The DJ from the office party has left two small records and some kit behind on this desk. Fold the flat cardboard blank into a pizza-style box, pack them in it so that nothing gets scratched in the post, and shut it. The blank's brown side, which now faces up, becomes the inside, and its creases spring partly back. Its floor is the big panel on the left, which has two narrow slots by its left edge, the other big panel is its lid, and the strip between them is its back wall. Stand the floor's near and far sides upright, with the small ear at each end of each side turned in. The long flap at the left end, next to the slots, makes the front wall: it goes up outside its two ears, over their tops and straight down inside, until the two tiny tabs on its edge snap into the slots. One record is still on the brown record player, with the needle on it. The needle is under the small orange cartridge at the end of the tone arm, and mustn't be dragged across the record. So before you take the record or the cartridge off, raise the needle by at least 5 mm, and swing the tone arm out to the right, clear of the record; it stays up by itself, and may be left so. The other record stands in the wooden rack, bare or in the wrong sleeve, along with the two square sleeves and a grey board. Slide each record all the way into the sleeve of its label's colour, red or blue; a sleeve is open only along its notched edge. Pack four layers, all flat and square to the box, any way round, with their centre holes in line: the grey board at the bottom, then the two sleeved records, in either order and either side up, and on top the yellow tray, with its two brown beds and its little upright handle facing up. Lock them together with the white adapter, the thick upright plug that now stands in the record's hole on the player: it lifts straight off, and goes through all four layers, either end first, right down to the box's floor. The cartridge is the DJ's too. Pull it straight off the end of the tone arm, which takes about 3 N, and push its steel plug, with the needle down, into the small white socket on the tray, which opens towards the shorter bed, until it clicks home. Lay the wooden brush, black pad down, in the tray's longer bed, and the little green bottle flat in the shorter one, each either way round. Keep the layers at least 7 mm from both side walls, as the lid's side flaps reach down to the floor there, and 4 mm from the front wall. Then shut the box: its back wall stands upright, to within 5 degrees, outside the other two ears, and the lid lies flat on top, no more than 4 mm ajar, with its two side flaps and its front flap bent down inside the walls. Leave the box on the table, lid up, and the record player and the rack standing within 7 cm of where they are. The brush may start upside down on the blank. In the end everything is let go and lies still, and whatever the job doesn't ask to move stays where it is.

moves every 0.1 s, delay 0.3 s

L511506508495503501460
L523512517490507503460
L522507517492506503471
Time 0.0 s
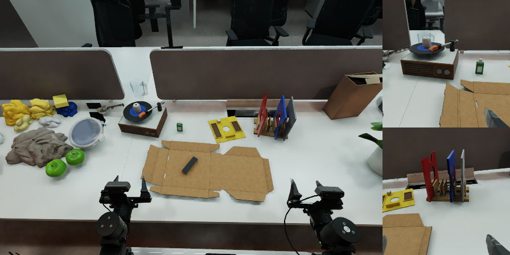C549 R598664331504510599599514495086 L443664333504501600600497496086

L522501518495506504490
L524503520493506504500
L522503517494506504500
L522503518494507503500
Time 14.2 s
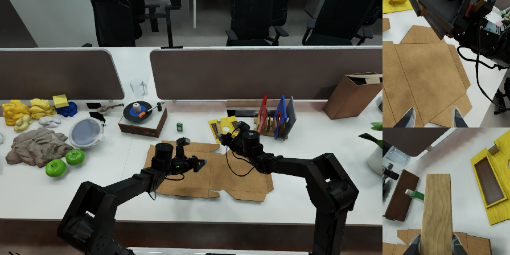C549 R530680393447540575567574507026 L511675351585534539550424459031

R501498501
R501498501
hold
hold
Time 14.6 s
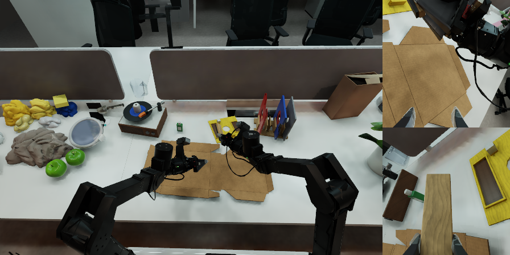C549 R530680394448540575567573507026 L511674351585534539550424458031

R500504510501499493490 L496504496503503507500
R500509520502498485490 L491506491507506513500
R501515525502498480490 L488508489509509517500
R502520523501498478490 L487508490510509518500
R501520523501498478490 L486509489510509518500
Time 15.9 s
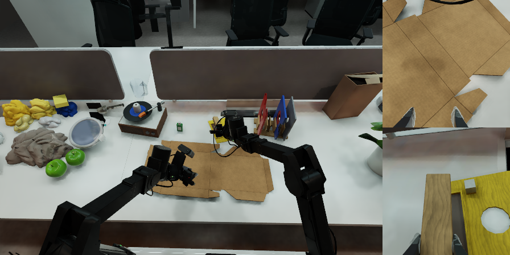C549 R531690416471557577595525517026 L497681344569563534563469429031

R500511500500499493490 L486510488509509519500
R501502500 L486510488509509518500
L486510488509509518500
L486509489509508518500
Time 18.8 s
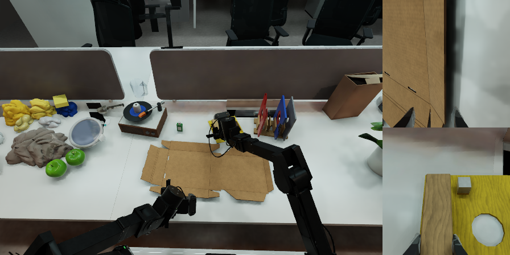C549 R532698419483562577598502520026 L474692330508579561496561421031

R500514502
R500507502
R501502502500500501514
R501502501500500501510
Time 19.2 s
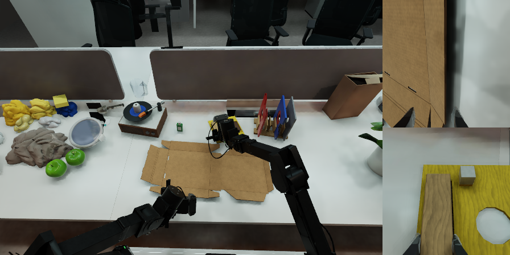C549 R532703420483564575598502520026 L474692330508579561496561421031

R501501500500499500508
hold
hold
hold
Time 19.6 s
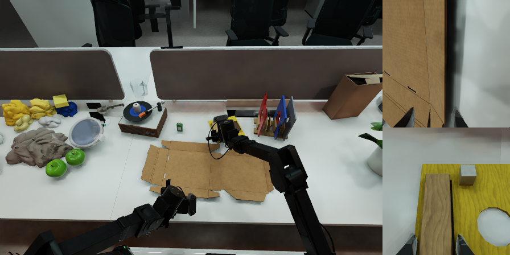C549 R532704420483563576598502520035 L474692330508579561497561421031

R500493499
R501485499
R501478499
R500472501
R495469490500493500505
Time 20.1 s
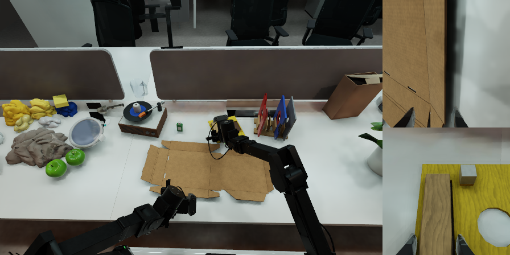C549 R532704420483563575598502520035 L474692330508579561497561421031

R491471478498486498505
R486480468498482498500
R484491464498482497500
R485497470498486498500
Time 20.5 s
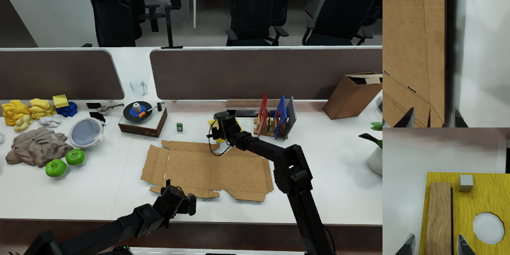C549 R531696418480565574597502525037 L474692330508579561497561421031

R484496471499486498500
R485495468499485498500
R487495473500486499500
R485495471500485499500
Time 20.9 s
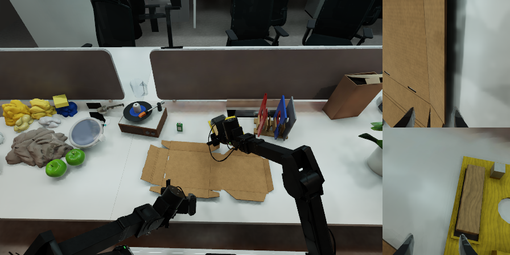C549 R527694406468569565590501543039 L474692330508579561497561421031

R485496468499485499500
R485495471499487499500
R485496470499486499500 L501503503
R486498466498485498500 L501507506
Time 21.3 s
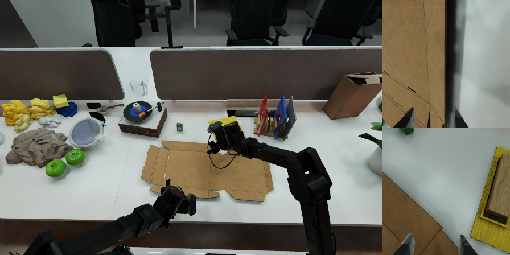C549 R522695395459571558582500558039 L474692330508579561497561421031

R487498470498486498500 L501507506
R486499470498486499500 L501506506
R489500471499487499500 L502506506
R489500472498488499500 L502506505
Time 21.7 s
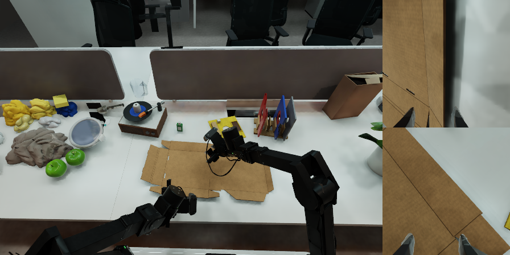C549 R517694383452573548571500571039 L474694331507579561497561421031

R491498480499491499500 L502504504
R493501485499492499500 L502502502
R495504487499492499500
R495506488499492499500
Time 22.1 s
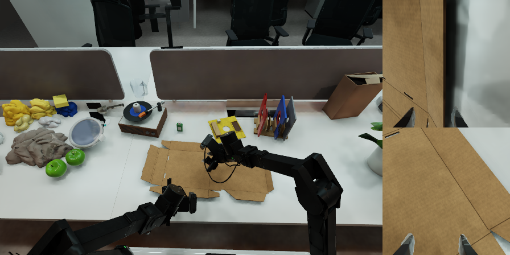C549 R513695374447575539560501580039 L474696333507579561497561421031

R496506489499493500500
R496506490498494500500
R496507491498495500500
R496506491499495499500
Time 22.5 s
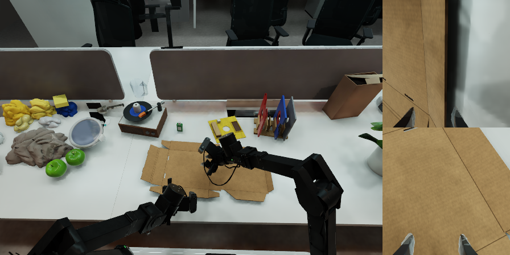C549 R511696370444576535553500585039 L474696333508579561497561421031

R496506491499495499500
R497505492498496500500
R498504494498497500500
R499503496
